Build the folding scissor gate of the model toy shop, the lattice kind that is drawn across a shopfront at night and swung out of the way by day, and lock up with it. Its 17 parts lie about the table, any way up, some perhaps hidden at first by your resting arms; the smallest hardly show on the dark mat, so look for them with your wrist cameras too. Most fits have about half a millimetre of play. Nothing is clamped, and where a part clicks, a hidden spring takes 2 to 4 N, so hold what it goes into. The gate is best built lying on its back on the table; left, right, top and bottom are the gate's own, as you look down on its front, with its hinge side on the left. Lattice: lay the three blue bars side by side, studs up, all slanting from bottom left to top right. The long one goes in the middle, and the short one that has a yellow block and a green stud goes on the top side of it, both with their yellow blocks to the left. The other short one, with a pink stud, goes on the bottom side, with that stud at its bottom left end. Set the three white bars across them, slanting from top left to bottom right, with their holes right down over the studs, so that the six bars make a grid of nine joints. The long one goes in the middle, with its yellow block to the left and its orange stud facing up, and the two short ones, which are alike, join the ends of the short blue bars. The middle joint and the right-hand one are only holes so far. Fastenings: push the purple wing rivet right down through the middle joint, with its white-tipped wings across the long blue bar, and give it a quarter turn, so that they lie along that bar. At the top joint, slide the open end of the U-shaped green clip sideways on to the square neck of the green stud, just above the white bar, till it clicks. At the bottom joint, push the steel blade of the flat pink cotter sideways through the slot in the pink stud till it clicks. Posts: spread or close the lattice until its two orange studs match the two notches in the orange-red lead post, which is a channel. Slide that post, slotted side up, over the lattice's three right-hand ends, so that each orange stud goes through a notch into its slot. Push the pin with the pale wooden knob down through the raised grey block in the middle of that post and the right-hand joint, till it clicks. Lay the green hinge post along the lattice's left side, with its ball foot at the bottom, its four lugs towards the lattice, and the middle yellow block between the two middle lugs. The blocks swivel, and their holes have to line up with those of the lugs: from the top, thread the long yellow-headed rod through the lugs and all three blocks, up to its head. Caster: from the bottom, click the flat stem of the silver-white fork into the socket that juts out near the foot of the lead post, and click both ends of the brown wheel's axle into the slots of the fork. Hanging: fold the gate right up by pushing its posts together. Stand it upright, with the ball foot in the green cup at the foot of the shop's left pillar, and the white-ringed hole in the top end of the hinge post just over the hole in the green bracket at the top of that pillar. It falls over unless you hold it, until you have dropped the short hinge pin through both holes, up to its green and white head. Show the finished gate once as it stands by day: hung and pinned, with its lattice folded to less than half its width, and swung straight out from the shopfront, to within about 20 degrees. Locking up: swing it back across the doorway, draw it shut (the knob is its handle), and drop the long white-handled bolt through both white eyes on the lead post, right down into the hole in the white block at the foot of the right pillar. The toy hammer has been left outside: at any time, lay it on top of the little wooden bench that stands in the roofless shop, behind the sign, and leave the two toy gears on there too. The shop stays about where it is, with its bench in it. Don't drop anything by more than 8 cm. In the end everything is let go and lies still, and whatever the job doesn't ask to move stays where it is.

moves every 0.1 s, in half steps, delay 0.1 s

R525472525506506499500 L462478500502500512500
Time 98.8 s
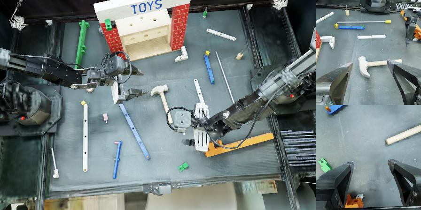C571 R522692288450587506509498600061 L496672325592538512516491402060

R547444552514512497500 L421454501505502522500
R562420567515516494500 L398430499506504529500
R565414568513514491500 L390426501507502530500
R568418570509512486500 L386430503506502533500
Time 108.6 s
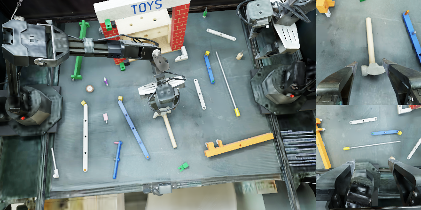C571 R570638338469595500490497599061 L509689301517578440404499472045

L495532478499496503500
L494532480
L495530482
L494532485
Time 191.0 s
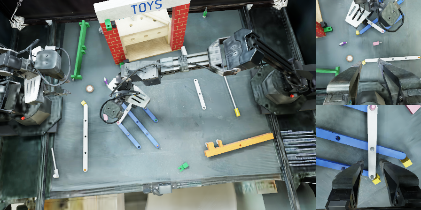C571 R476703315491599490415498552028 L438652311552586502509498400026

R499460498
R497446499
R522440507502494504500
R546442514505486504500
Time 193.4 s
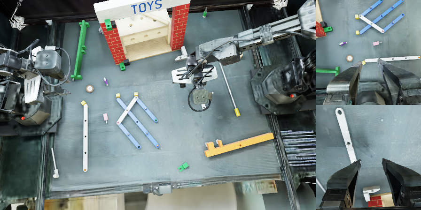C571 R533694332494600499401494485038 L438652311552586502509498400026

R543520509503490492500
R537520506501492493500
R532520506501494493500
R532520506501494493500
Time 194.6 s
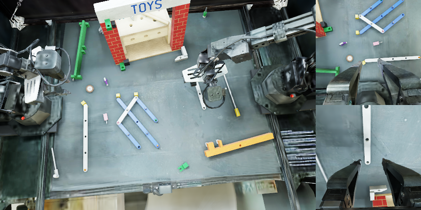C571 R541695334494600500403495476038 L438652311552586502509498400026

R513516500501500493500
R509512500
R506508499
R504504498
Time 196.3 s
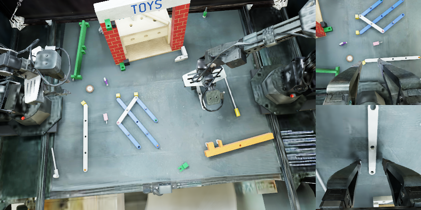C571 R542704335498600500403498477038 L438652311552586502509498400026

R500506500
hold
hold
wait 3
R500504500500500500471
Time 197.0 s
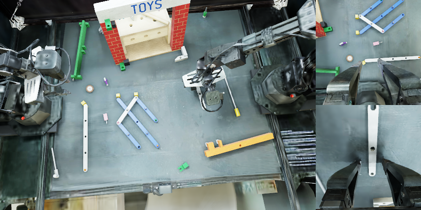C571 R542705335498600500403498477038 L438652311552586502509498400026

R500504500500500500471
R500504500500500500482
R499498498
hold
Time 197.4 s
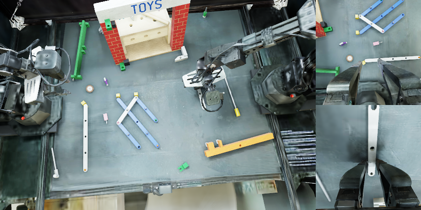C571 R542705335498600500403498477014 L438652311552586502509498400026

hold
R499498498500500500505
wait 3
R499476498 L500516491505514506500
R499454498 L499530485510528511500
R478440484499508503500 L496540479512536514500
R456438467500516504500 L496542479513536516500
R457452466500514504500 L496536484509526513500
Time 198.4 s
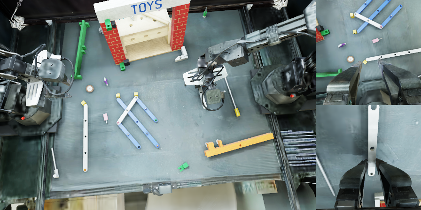C571 R541698333499600500402499482014 L438657308547588500491504400026

R448466457500516504500 L496534484508524511505
R439478453499522503500 L496532484508526511505
R432484448501526502500 L494534485508528511500
R433486445501526502500 L494534485508528511500
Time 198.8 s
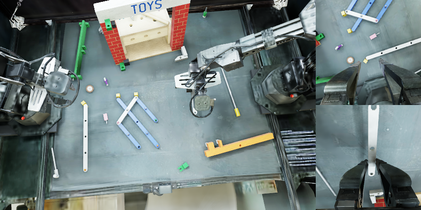C571 R532694325498600501400498496014 L437662306541591498476509403031

R430484444499526503500 L493536483508528511500
R431484446499524503500 L495534482508528511500
R431484446499526503500 L493536483508528511500
R429484442499528503500 L493536483508528511500
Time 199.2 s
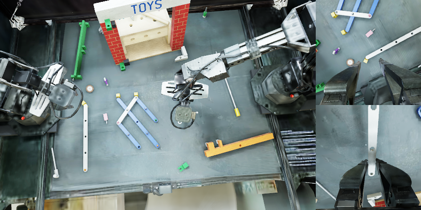C571 R522693315499600501401499514014 L437667304535594497460512409031

R432482443499526503500 L493534483508528511500
R430480444500526504500 L493534483508528511505
R429480442500526504500 L492534484508530511505
R430480444500526504500 L493534486508528511500
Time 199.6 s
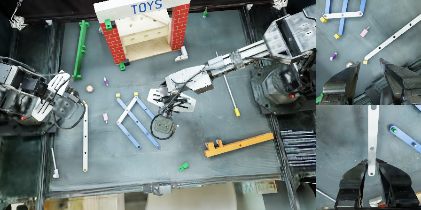C571 R511692306500600502405499531014 L436672301528596496445513418035

R430480444500526504500 L493534486508528511500
R429478442498528505500 L492536484506530512500
R431478446498526505500 L493532486506528511500
R449492459498518505500 L491538482506532512500
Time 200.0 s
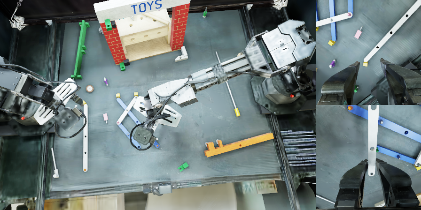C571 R501691297501600503412499548014 L435677299522597497431513429036

R463506472498510505500 L492542480509536513500
R476512485498504505500 L489546479508540516500
R482512491498500505500 L489546479508542516500
R486506494498500505500 L489546479508542516500
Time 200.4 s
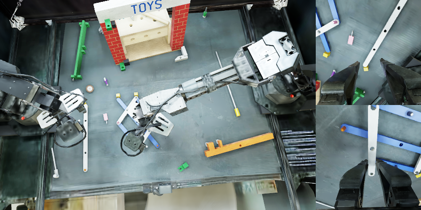C571 R497696294501600503414499552014 L435683297513599498415510448036

R487500496498500505500 L489546479508542516500
R489492497498500505500 L487542480506540515500
R489488497498500505500 L487538484505534513500
R491486496498500505500 L488532486504526512500
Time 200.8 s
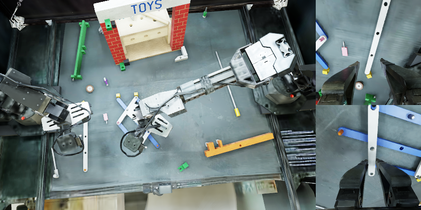C571 R497697294501600503415499552014 L434690294505600500405505470036

R492486497498500505500 L489520492502516508500
R492486497 L487516493501514506500
R492486497 L489516492501514506500
R495486498 L491518491501516506500
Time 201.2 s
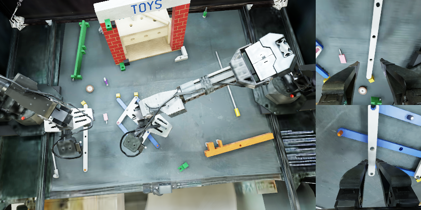C571 R497698294500600503415499552014 L433693293501600501402502479036

R495486498 L491518491501518506500
R495488498 L491516491503518505500
R495488498 L490512494503512505500
R497488499 L491508496502508504500
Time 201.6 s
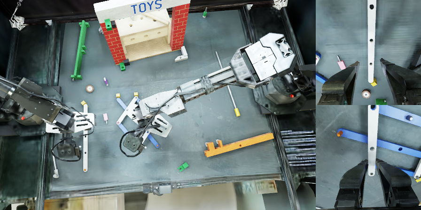C571 R496697294500600503415498552014 L433696292498600502401498488036

R497490499 L494502497
R497494499 L495500498
L496498497
L496498497
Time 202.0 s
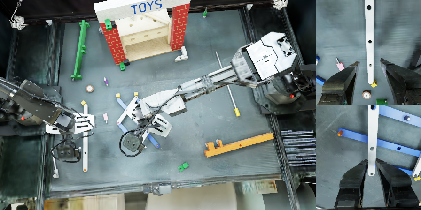C571 R496696293499600502415498552014 L432696292498600503401498489036

L496498497
L496500500
hold
hold
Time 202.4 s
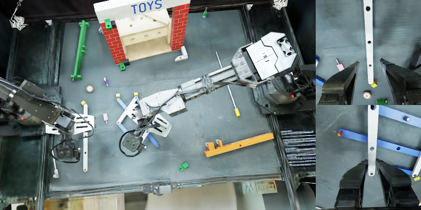C571 R496696293499600502415498552014 L432696291498600503401498490036

hold
hold
hold
hold
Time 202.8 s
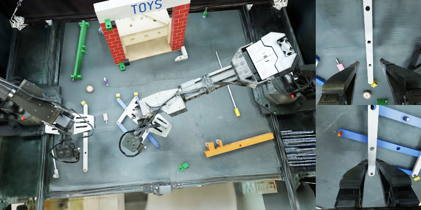C571 R496696293499600502415498552014 L432696291498600503401498490036

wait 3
R500506500500498500500
R500510500500496500500
R499508498
R500508500
R503508501
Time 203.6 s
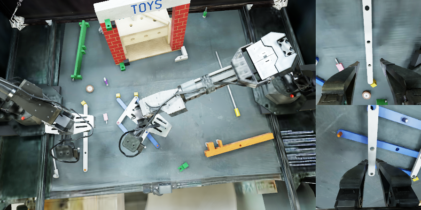C571 R495696293498600502414497551014 L432696292498600503401498490036

R503508501
R503508501
R503508501
R503508501
R503508501
R503508501
R503508501
R503508501
R503506501
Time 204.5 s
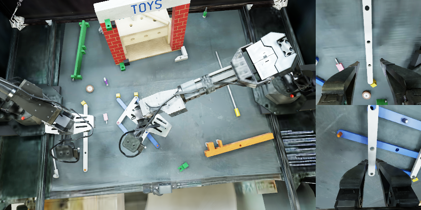C571 R495696293498600502414497551014 L432696292498600503401498490036

hold
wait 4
R502502499
R500504500
R500504500
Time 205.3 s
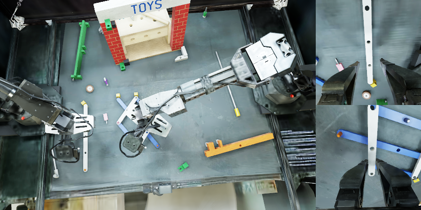C571 R496697293498600502414497551014 L432696292498600503401498490036

R500504500
hold
R500502500
R500504500
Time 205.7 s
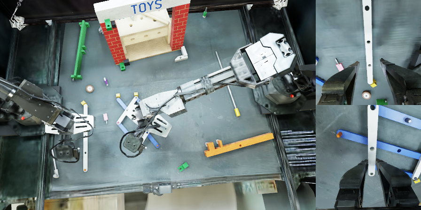C571 R496698293498600502414497551014 L432696292498600503401498490036

hold
R499504498
R500506500
R500508500
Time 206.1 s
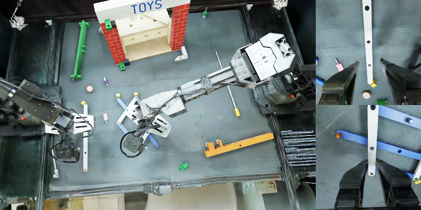C571 R496699293498600502414497551014 L432696292498600503401498490036

R500510500
R499510498
R499512498
R499514498
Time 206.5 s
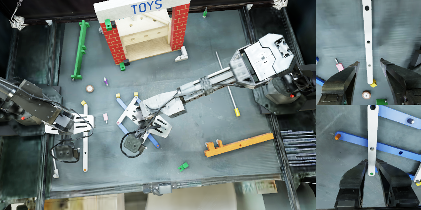C571 R496700293498600502414497551014 L432696292498600503401498490036

R500512500
R500508500
hold
hold
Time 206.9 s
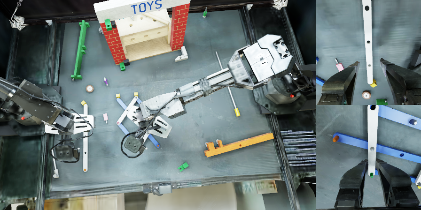C571 R496702293498600502414497551014 L432696292498600503401498490036

hold
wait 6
R500500500500500500516
R500500500500500500516
R500500500500500500511
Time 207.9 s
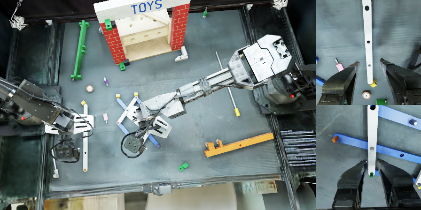C571 R496702293498600502414497551027 L432696292498600503401498490036

hold
hold
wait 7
L500512500
L500524500
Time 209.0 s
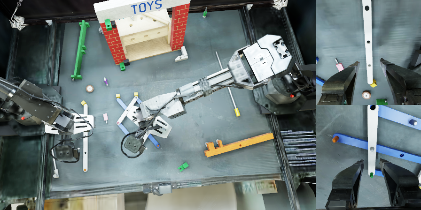C571 R496702293498600502414497551028 L432696291498600502401498490036

L499526503
L499524503
L499522503
L499522503
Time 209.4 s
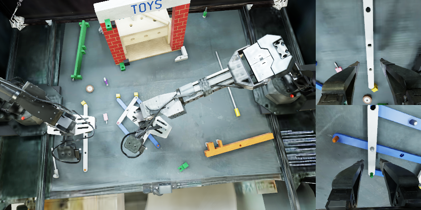C571 R496702293498600502414497551028 L432700291498600502400498490036

L497520504
L497520504
L497520504
L497516504
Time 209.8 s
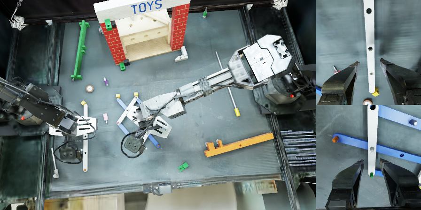C571 R496702293498600502414497551028 L433703291498600502400499491036

L497510504
L497506504
L496506505
L497504504
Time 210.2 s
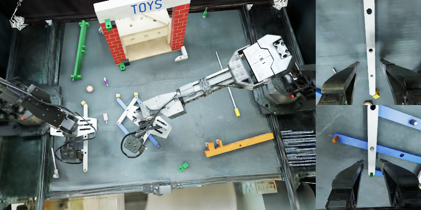C571 R496702293498600502414497551028 L432704291498600502400498491036

L497504504
hold
L500500500500498500472
L498500501500498500472
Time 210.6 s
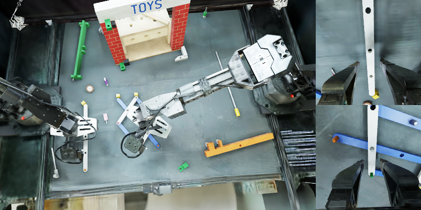C571 R496702293498600502414497551028 L432704291498600502400498490025

L498500501500500500484
L500500500500500500495
L500500500500500500495
L500500500500500500495
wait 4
R500488500 L500476500
R500476500 L500454500
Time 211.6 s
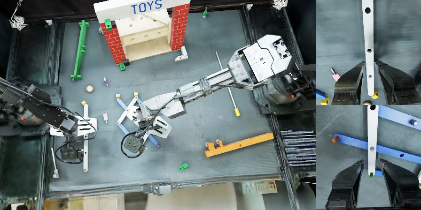C571 R496702293498600502414498551028 L432704292497600503401498490014

R500460500 L531438507497510499490
R495444498 L566434510496520497490
R504434498499506507500 L587452515496524497504
R515430499501512511500 L593470514495526498500
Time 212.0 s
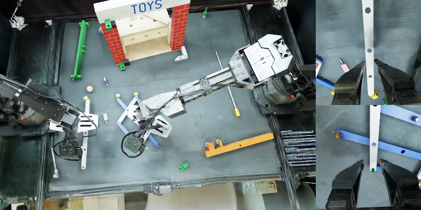C571 R497698294500600503414499551028 L438695295496600503400496500014

R525432500502516512500 L592482515496528500490
R538448503502518512500 L592484515495528498490
R547462505503522514500 L594486516496528497504
R552470504504524516500 L594486516496526497500
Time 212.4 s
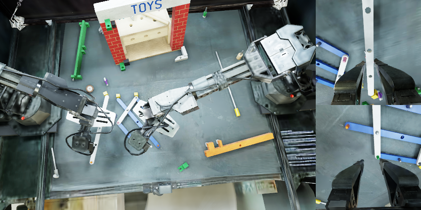C571 R503690294494600505421492560028 L452694298496600502402496518014

R555474505504524516500 L592486517496528497490
R556478504502522517500 L592484517496528497490
R554478508500522518500 L592484517496528497504
R554478508499524516500 L592482517495528496500
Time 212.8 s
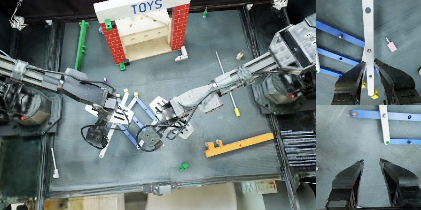C571 R513687295487599508431485571028 L467693302495600501407495535014

R557478509498524517500 L592484517495528496490
R556480507498524517500 L592482517495528496490
R563480508497524520500 L569496511498520496504
R572478508493528522500 L548510506498512496500
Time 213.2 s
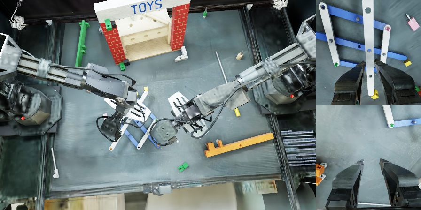C571 R523684296478597510445480581028 L480693306495600501413496550014

R555484505495520516500 L531508499497506495490
R556486507492520515500 L522506500497504495490
R565486509491522518500 L517506498499502494504
R554490508492518515500 L514502497
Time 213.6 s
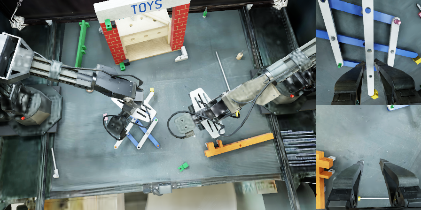C571 R534680297469595508461479589028 L483697307496600500414496552014

R557490506490518515500 L510500497498502496490
R566490510488522515500 L506502499
R554490508489518513500 L505498497499502498504
R555492505489514513500 L505496497
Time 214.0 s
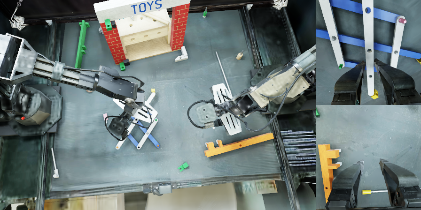C571 R544677298461592505473483595028 L484699306496600500414497552014

R554494508488516511500 L504492498498502496490
R554494508488516511500 L505492497
R535500507494508505500 L505490497498502496504
R528502506496506505500 L504490498
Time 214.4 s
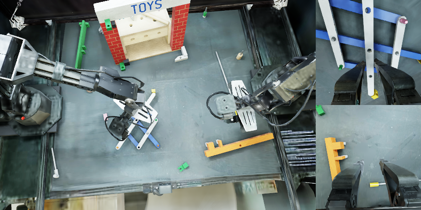C571 R553674299455589501482490598028 L484699306497600500415497552014

R526504507495508503500 L504490500501500497490
R528504506495508503500 L504490500
R523504506495506503500 L504490500499500498504
R519506506496506502500 L504490498
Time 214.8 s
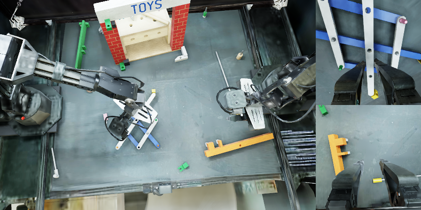C571 R557673299452588498487495599028 L483699306496600500415497552014

R516506505 L504490500501500497490
R516506505498504501500 L504494500
R516506505498506501500 L504496500499500498504
R513506504 L504496498
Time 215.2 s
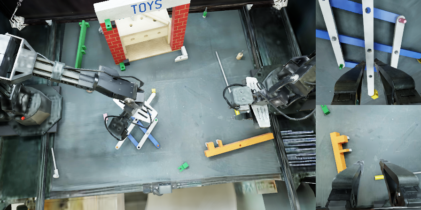C571 R560673300450587496490498599028 L484698306497600500415497552014

R509508504 L504496498499500498490
R504508503
R500510504 L503500501500500500504
R500510504
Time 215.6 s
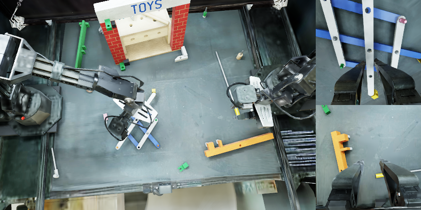C571 R561672300450587496490499600028 L484698306497600500415498552014

R500510504 L500502500500500500490
R500512504
R499508503 L498502501500500500504
R498506501
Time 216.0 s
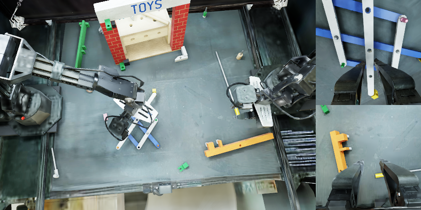C571 R561673300451587497491498600028 L484698306498600500415498552014

R498504501 L498502501501500502490
L496502502
L498502501501500502504
hold
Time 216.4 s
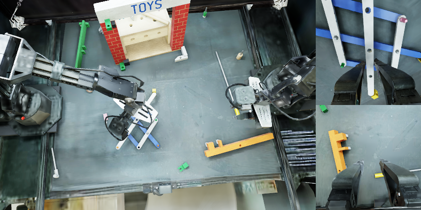C571 R561673300451587498490497600028 L484698306497600500415498552014

L500502500500500500490
L501508497
L498514496500500500504
L498514496
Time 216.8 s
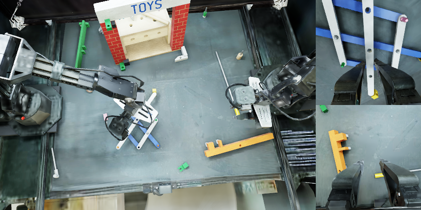C571 R561673300451587498490497600028 L485698306499600500415499552014

L495512496501500502490
L491514496
L491514496500500504504
L491512496
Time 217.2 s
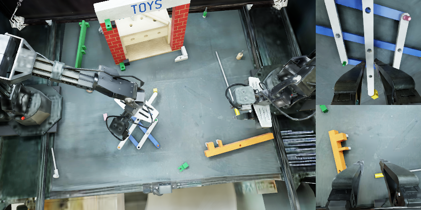C571 R561673300451587498490497599028 L485698306500600500415500552014

L491514496500500504490
L493510495
L494506497
L496504497499500503504
